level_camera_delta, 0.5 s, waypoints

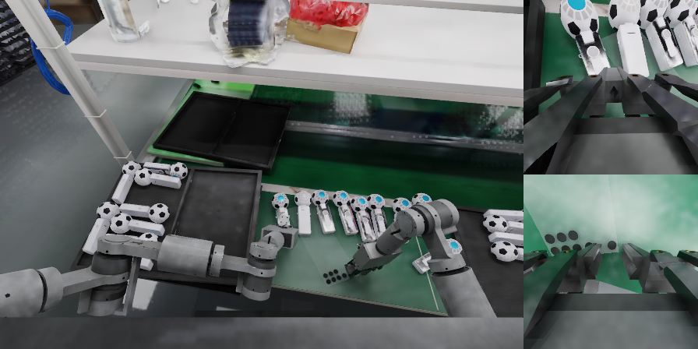R 305 819 245, -1 100 1, 98 1 21, 29. L 93 790 382, 26 81 53, 96 -15 -24, 0. Base. Camera 847, 0 79 62, 100 0 0

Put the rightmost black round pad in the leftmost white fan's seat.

R500504499500500500476 L500500500 B500500500
